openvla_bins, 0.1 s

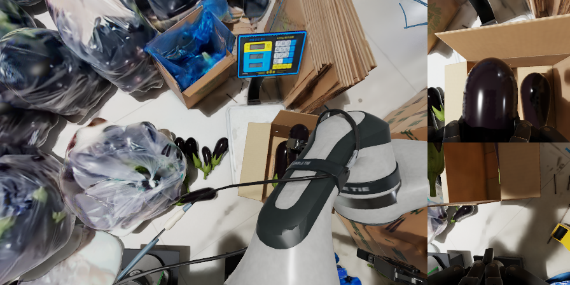R 391 294 460, -49 1 87, 83 30 47, 0. L 267 10 574, -20 -11 97, 95 23 22, 53. Camera 927, 1 -15 -99

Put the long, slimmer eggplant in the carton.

128 128 128 128 128 128 1 128 129 133 128 128 128 40
